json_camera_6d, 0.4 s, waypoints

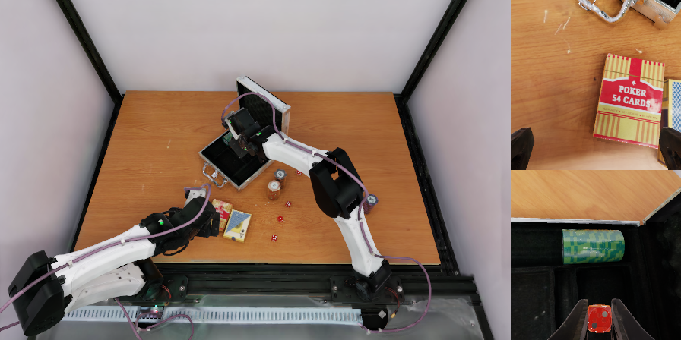R -47 -105 1069, -24 -15 96, 75 -65 8, 14. L -164 138 944, 11 -9 99, 99 9 -10, 88. Camera 952, -1 -52 -85
{"right": {"position": [-0.047, -0.105, 1.069], "rotation": [-0.614, -0.741, -0.272, 0.752, -0.654, 0.081], "gripper": 0.014}, "left": {"position": [-0.164, 0.138, 0.944], "rotation": [0.084, -0.991, -0.101, 0.990, 0.094, -0.101], "gripper": 0.088}}

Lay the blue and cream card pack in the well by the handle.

{"right": {"position": [-0.069, -0.095, 1.092], "rotation": [-0.673, -0.680, -0.289, 0.683, -0.722, 0.109], "gripper": 0.000}, "left": {"position": [-0.116, 0.160, 0.932], "rotation": [0.130, -0.983, -0.133, 0.985, 0.143, -0.093], "gripper": 0.089}}
